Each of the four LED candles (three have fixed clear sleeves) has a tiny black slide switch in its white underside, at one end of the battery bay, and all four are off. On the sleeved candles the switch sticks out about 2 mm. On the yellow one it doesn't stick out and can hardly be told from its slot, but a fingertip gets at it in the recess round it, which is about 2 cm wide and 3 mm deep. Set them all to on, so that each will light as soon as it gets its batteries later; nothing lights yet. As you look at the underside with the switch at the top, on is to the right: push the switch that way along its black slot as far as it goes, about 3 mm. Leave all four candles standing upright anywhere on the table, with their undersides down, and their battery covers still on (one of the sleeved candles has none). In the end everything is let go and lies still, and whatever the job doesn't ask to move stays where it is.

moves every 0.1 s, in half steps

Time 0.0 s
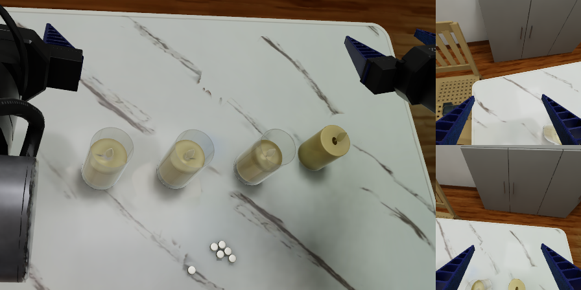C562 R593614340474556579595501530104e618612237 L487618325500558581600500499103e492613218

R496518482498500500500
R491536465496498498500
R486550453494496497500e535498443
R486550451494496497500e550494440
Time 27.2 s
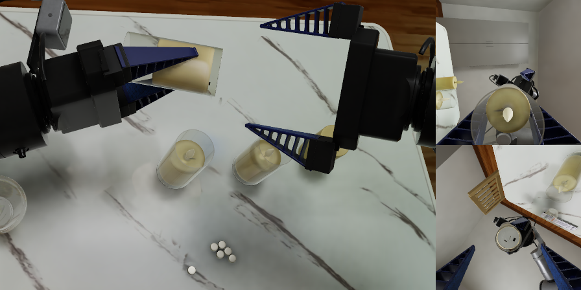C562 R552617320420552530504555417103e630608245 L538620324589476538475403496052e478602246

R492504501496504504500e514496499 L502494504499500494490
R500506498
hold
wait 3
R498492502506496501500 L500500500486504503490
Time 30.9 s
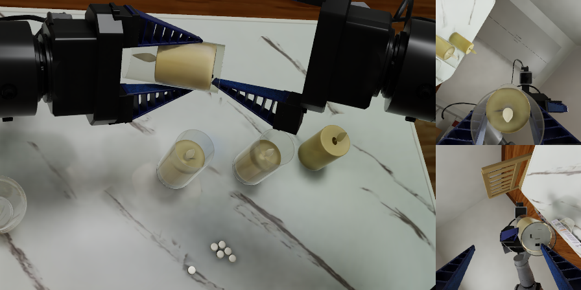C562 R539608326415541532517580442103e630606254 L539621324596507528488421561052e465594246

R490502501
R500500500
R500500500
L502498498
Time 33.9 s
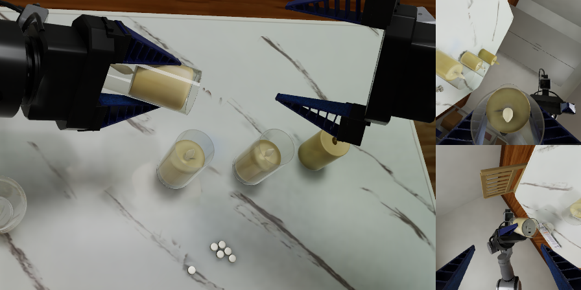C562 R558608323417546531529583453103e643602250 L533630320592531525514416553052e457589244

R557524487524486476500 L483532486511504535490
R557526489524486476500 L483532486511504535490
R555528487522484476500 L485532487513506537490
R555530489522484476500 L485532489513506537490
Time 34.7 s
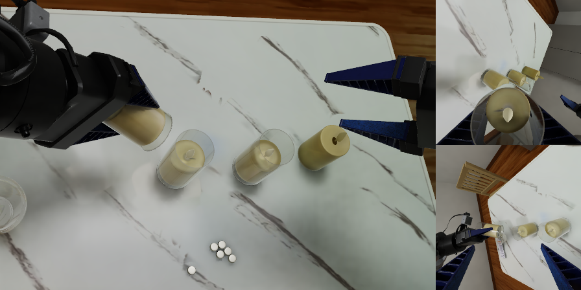C562 R579621318429562532564577494103e654597243 L528644315567569528559428537052e448577244

R551540489522486478500 L489528491513506535490e495484508
R549540488522486476500 L489528491513506535490
R547540490524486476500 L489528491513506535490
R545540490524486476500 L489530489513506535490
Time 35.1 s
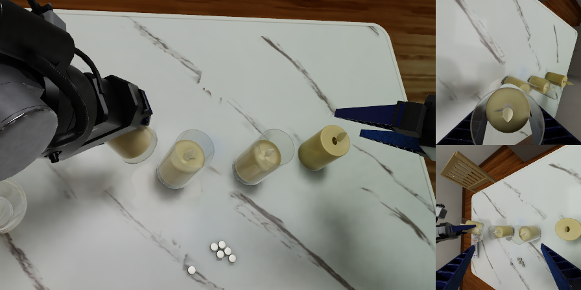C562 R589629317436567537575564514103e657595236 L525651313547582533577444529052e448575246

R545544490522486476500 L491530489513506535490
R543544490522484476500 L493530489513508535490
R541546490522484478500 L493530491511508535490
R539546489522484478500 L493530491511506535490
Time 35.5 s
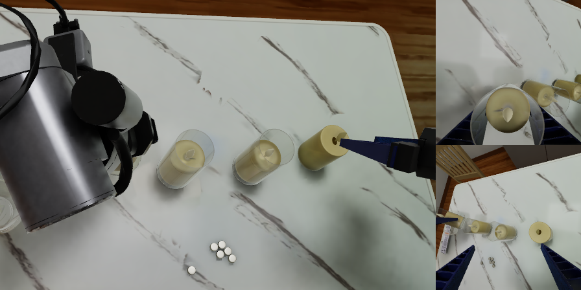C562 R598638316443571542582546534103e659594228 L523657311526589538591464521052e452578250

R539550489522486476500 L495532493513506535490
R537552491522486476500 L495534491511506535490e539540512
R531552491522484478500 L495534493511506535490e545542510
R529554493522486478500 L495534493511504533490
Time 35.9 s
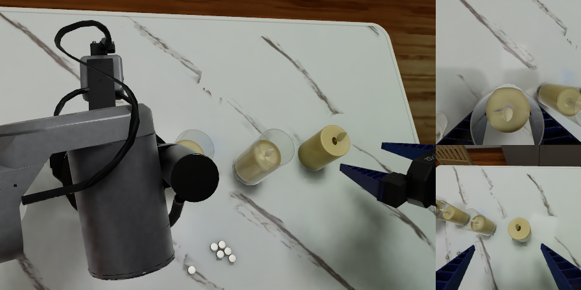C562 R605648315451572549583523550103e659593221 L522664310505589546598487514052e461585253

R527558494522486478500 L493538493509504529490
R523556494520486480500 L494534497506502523490
R515538493509492487500 L492522499503500514490
R506532497505496492500e485510489 L494514503
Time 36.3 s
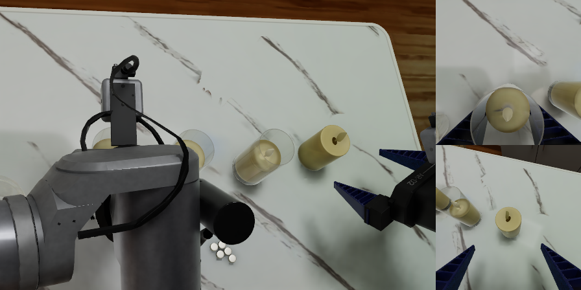C562 R609657314455571554581507558103e658594216 L522669309494587549599500513052e467590254

R504530502507496493500e483514490 L492512503
R504532500507496495500 L496512502
R504526500507496495500 L496510500
R504518496 L496508502
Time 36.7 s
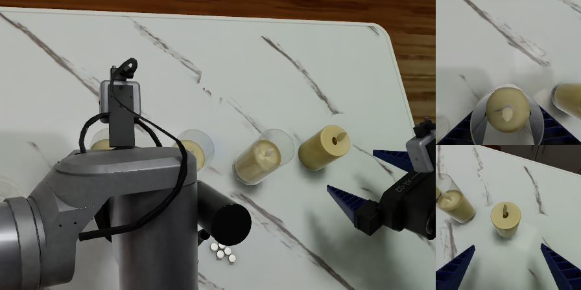C562 R610662315457570556579500561103e655596215 L521671310493587549599501513052e468590254

R500514498 L496506502
R500514500 L496504500
R500514502 L498502500
R500512504 L496502502
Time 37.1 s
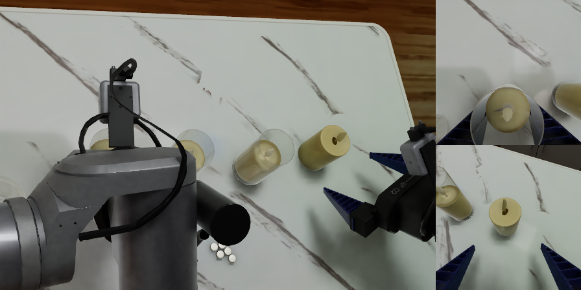C562 R610665315457571556579500561103e655596215 L521671310493587549599501513052e468591254

R498512502 L496502502
R498510502 L496502502
R498506502
hold
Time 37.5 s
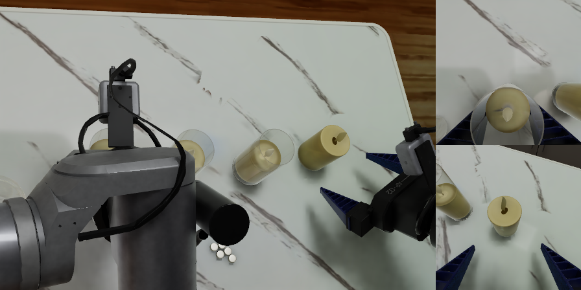C562 R610667316457571556579500561103e654597216 L521671310493587549599501513052e468591254

hold
hold
hold
R493504507 L500500500500500500540
R484508517 L500500500500500500540
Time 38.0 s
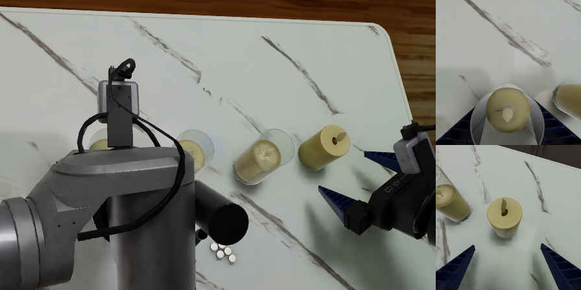C562 R609667317457571556579500561103e653598217 L521671310493587549599501513067e468591254

R476510526 L500500500500500500540
R473514530 L502500500500500500526
R482508518 L502500500500500500511
R487508515 L502490496
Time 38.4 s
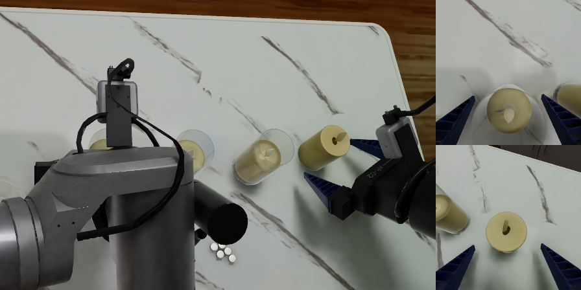C562 R604669322457570556579500561103e650601221 L521671310493587549599501513103e468590254

R486510519 L503482492
R484508519 L503480494
R489508513 L502484496
R493506509 L502484498
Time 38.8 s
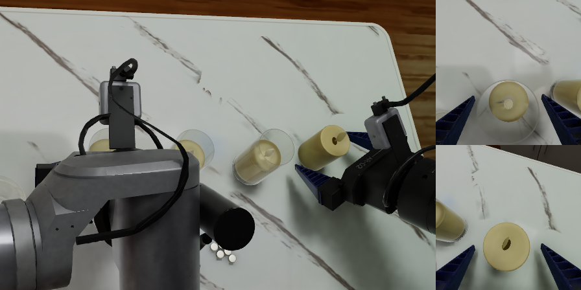C562 R602671325457570556579500561103e648603225 L521668308493587549599501513103e467590254

R495504508 L502484498
R495504506 L502484498
R493504505 L502486498
R493504505 L500486498
